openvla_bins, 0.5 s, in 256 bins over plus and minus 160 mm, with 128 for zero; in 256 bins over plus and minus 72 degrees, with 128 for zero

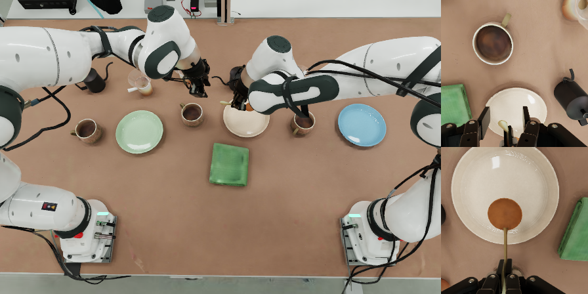R 53 -166 1025, -29 33 90, 2 94 -34, 7. L -54 -211 970, 26 34 90, 22 -93 29, 46. Camera 1041, -1 -35 -94

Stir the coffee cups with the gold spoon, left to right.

196 134 113 125 99 127 0 20 108 153 137 140 185 133
